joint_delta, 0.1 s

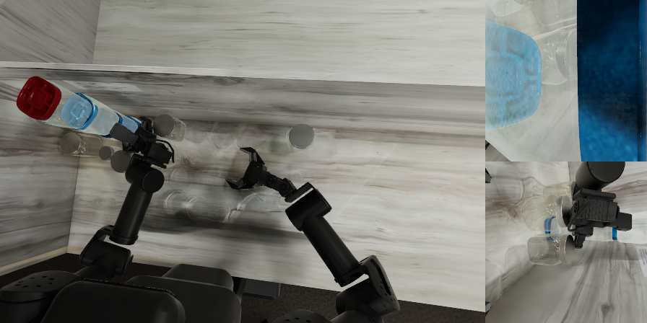R joints 2 -41 41 -101 -21 -5 29, 337 -26 138, 33 90 -27, 94 -34 0, 106. L joints 3 13 -14 -93 41 4 76, 432 376 100, 41 76 -50, 88 -47 0, 102. Camera 296 -165 949, 6 12 -99, 9 -99 -12

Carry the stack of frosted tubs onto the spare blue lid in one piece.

R500500500500500500500501 L502501500491502506506499
